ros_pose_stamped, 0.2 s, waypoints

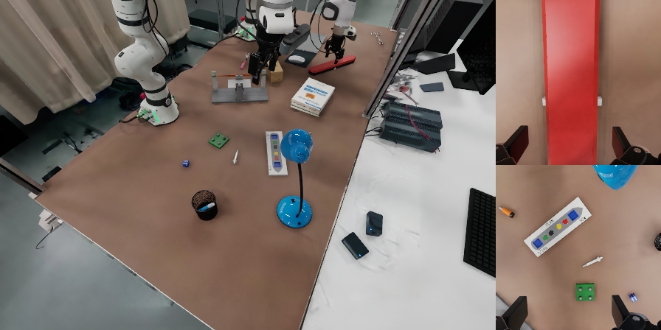R 586 -549 428, -8 0 -100, -13 -99 1, 89. L 657 369 52, 0 0 -100, 82 -58 0, 89. Camera 856 -1152 849, -28 52 -81, 88 47 -1
right_pose: {position: {x: 0.5865, y: -0.5492, z: 0.4284}, orientation: {x: 0.997, y: -0.065, z: -0.043, w: 0.000}}
right_gripper: {position: 0.0886}
left_pose: {position: {x: 0.6571, y: 0.3695, z: 0.0517}, orientation: {x: 0.888, y: 0.461, z: 0.000, w: 0.001}}
left_gripper: {position: 0.0886}

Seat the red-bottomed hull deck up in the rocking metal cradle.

left_pose: {position: {x: 0.6571, y: 0.3695, z: 0.0197}, orientation: {x: 0.888, y: 0.460, z: 0.000, w: -0.001}}
